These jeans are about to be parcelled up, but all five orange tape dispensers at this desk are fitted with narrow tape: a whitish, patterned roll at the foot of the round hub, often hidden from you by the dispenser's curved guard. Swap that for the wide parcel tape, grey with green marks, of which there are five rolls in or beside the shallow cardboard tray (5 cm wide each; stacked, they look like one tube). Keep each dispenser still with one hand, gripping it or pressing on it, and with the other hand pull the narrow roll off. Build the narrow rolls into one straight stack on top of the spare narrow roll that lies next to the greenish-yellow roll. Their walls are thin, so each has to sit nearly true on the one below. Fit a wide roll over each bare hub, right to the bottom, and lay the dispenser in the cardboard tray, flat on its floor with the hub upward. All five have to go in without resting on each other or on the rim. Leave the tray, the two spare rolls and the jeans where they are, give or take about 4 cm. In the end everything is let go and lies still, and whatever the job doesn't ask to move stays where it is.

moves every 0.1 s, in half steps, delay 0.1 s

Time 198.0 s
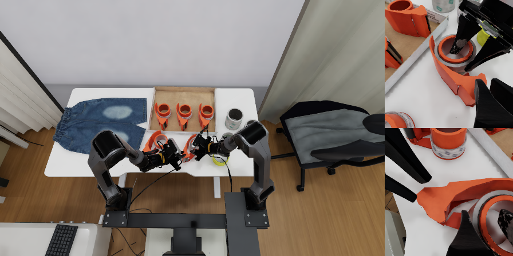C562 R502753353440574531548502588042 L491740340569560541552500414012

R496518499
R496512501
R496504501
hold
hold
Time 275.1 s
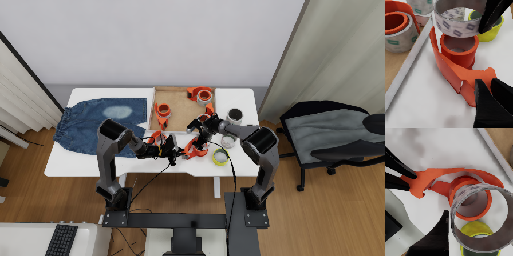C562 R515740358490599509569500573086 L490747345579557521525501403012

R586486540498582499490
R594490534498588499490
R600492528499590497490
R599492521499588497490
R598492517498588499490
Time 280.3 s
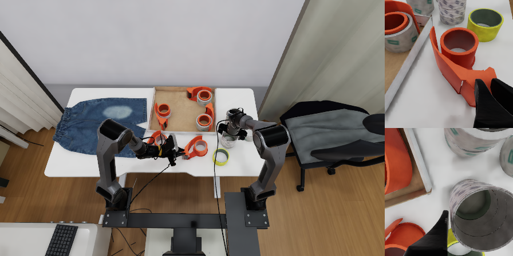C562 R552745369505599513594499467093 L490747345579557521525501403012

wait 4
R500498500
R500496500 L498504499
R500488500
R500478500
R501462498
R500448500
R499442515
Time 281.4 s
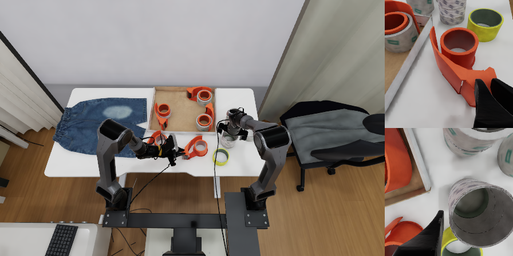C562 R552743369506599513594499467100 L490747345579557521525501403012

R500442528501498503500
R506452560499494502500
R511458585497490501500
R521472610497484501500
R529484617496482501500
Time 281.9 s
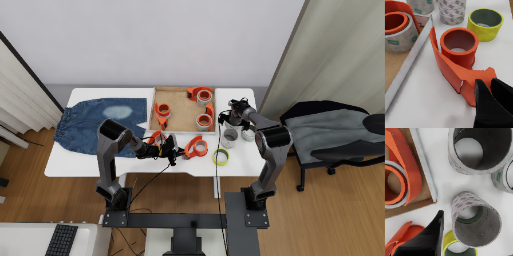C562 R554734380505599514595499470100 L490747345579557521525501403012

R532490603496482501500
R530494586495484502500
R523494560497486503500
R515494542497490503500
R505494521497494503500
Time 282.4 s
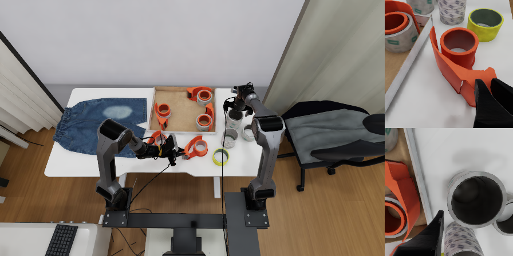C562 R560734398504599513598498479100 L490747345579557521525501403012

R498492510
R495492502
R495492502
R495492502
R495492502
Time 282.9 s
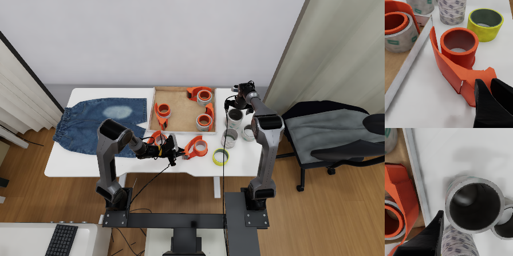C562 R562734401503599511598499482100 L490747345579557521525501403012

R495494502
R497496501
hold
hold
hold
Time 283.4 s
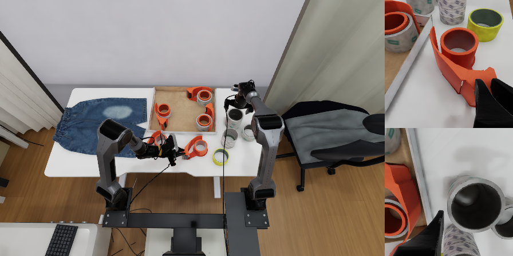C562 R561734401503599511598500482100 L490747345579557521525501403012

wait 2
R500514500
R501528498
R501534498
R501536498
R500532500
R500528500
R500530500
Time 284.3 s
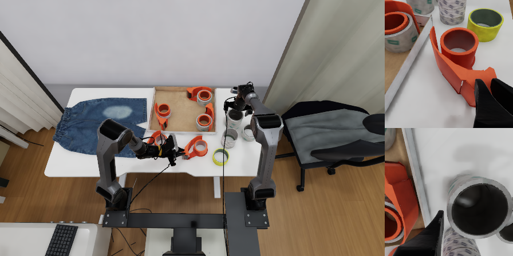C562 R561738401503599510598499482100 L490747345579557521525501403012

R500530500
R500530500
R500522500
R500520500
R500522500
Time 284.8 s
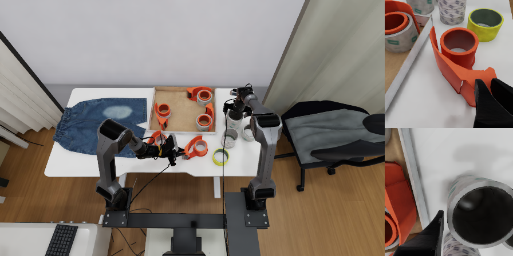C562 R561742401502599510598499482100 L490747345579557521525501403012

R500524500
R501524498
R501518498
R501512498
R501510498
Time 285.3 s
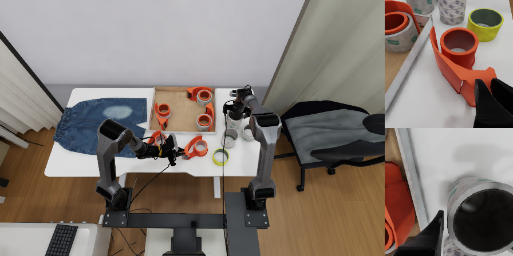C562 R561745401502599510598499482100 L490747345579557521525501403012

R501508498
R500506500
hold
hold
hold
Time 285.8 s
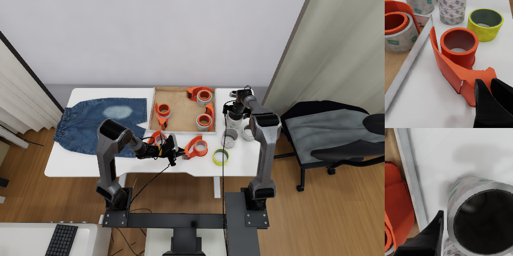C562 R561746401502599511598500482100 L490747345579557521525501403012

hold
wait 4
R500500500501500498471
R500500500500500500471
R498500499500500500478
R500500500501500498478
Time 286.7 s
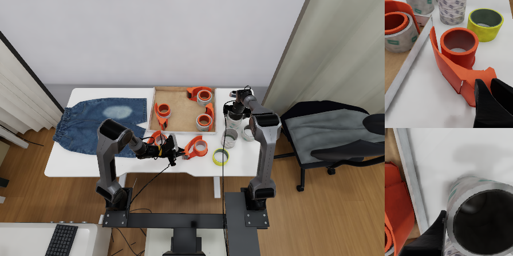C562 R561746401502599511598500482093 L490747345579557521525501403012

R500500500500500500478
R499482497
R499462497
R480442497506492502490
R460422498511486504490 L498504499
R422406493523476508490
R387402482530464511490
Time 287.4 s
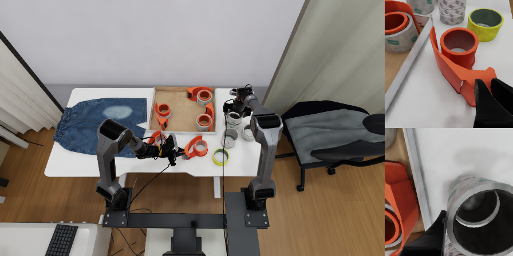C562 R559739400502599514599501484093 L490747345579557521525501403012

R363410461531456515490
R353418448532452516490
R361442421528450517490
R370462401524450515490
R395492381515452512490
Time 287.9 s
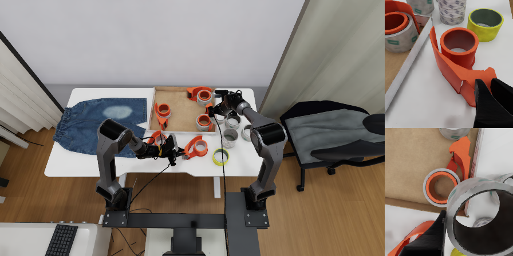C562 R533726388486595528598510515093 L490747345579557521525501403012

R413514370507456509490
R441530381501464504490
R460538394499470502490
R472536424499478502490
R476534449501482503490
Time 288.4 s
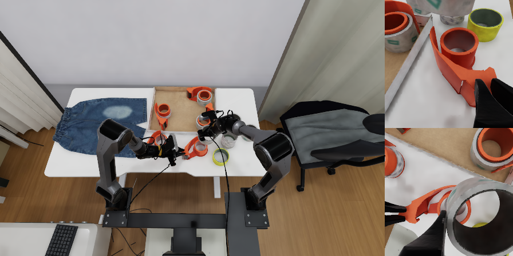C562 R520733362477595522591513540093 L490747345579557521525501403012

R477522475503488503490
R478516490505492504490
R482512498505494504490 L498504499
R484508498504494501490
R487502502
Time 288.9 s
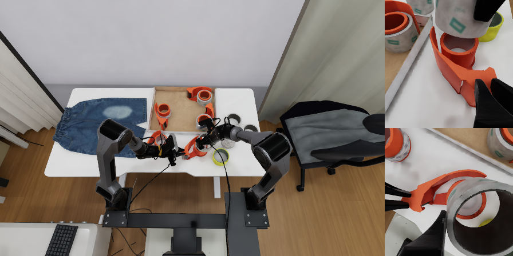C562 R518738356475595521588513546093 L490747345579557521525501403012

R489498502
R492496504
R492494505 L498504499
R492494505
R492494505
R493494506
R496496505
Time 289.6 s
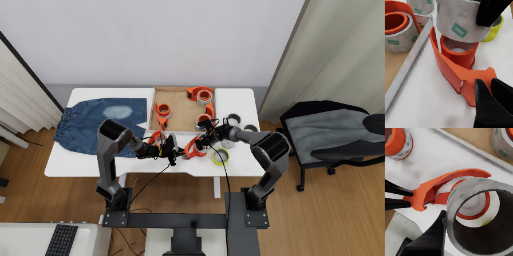C562 R517739355475595520587513547093 L490747345579557521525501403012

R496496505 L498504499
R496496505
R497496503
hold
hold
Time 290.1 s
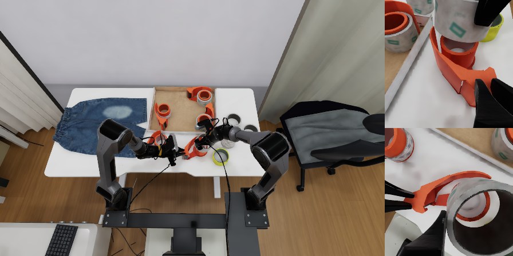C562 R516739356474594521587513547093 L490747345579557521525501403012

hold
R499502497
R498504493
R498506493
R501506492
R503514492
R505520493
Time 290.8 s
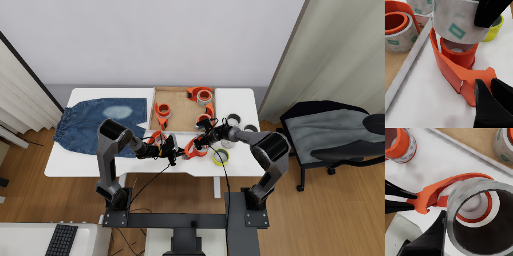C562 R515738356473594522587514548093 L490747345579557521525501403012

R505526493
R505530491
R503528492
R501526492
R500522494
